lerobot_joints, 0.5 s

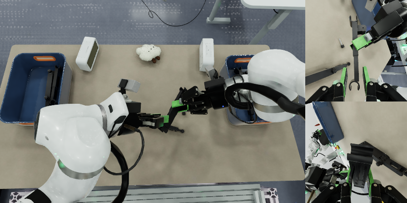R joints 13 10 -1 -127 75 113 -21, 489 -106 121, -7 88 -48, -29 -48 -83, 31. L joints -19 2 -22 -131 -93 152 59, 444 -46 139, 20 -79 -58, -36 -61 70, 34. Camera 300 3 717, 33 -4 -94, -2 -100 3
{"right_j1.pos": 12.8, "right_j2.pos": 10.4, "right_j3.pos": -1.4, "right_j4.pos": -127.1, "right_j5.pos": 74.8, "right_j6.pos": 113.1, "right_j7.pos": -21.0, "right_grip.pos": 35, "left_j1.pos": -18.6, "left_j2.pos": 2.2, "left_j3.pos": -22.2, "left_j4.pos": -131.1, "left_j5.pos": -93.4, "left_j6.pos": 151.9, "left_j7.pos": 59.2, "left_grip.pos": 38}

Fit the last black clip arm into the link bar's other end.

{"right_j1.pos": 12.9, "right_j2.pos": 10.2, "right_j3.pos": -1.5, "right_j4.pos": -127.3, "right_j5.pos": 74.9, "right_j6.pos": 113.2, "right_j7.pos": -21.0, "right_grip.pos": 0, "left_j1.pos": -19.2, "left_j2.pos": 5.3, "left_j3.pos": -23.3, "left_j4.pos": -128.6, "left_j5.pos": -92.7, "left_j6.pos": 154.0, "left_j7.pos": 59.5, "left_grip.pos": 39}
